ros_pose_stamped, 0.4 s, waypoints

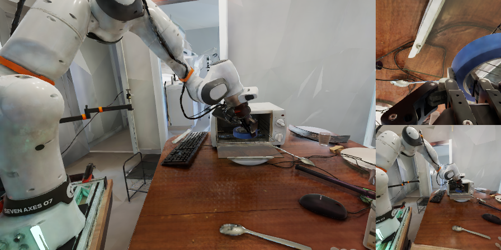R 707 215 128, 44 3 -90, -7 100 0, 21. Camera 253 -460 407, 23 93 -28, 96 -26 -7
pose: {position: {x: 0.7066, y: 0.2155, z: 0.1275}, orientation: {x: -0.034, y: 0.974, z: 0.010, w: 0.225}}
gripper: {position: 0.0206}

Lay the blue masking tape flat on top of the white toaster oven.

pose: {position: {x: 0.7105, y: 0.2335, z: 0.2503}, orientation: {x: -0.030, y: 0.977, z: 0.005, w: 0.213}}
gripper: {position: 0.0000}
